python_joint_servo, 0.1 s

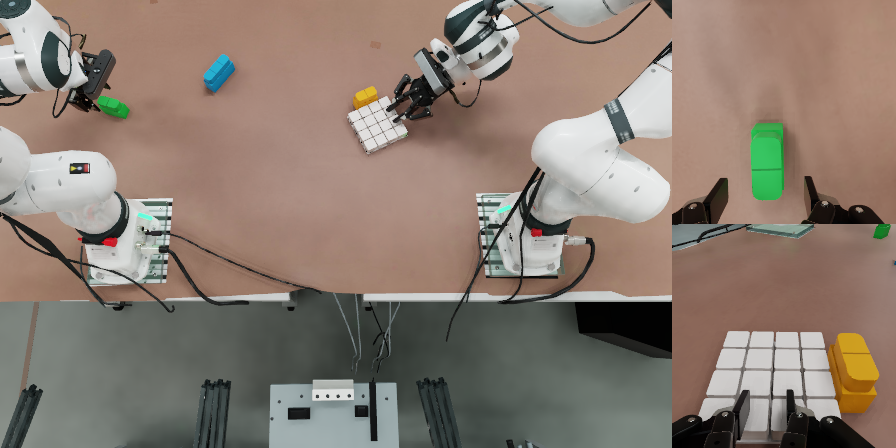R joints -37 45 57 -144 45 154 -145, 300 -196 39, -35 75 -56, 91 42 0, 35. L joints 7 -3 7 -164 4 161 117, 349 603 71, 0 1 -100, -95 31 1, 67. Camera -289 -20 1163, 24 -1 -97, -2 -100 0
right.servo_j([-0.651, 0.777, 0.989, -2.521, 0.783, 2.681, -2.533])
right.gripper.move(0.035)
left.servo_j([0.117, -0.056, 0.120, -2.866, 0.078, 2.817, 2.037])
left.gripper.move(0.067)

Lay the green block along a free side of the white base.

right.servo_j([-0.645, 0.779, 0.982, -2.521, 0.782, 2.694, -2.534])
left.servo_j([0.100, 0.005, 0.108, -2.873, 0.052, 2.887, 2.028])
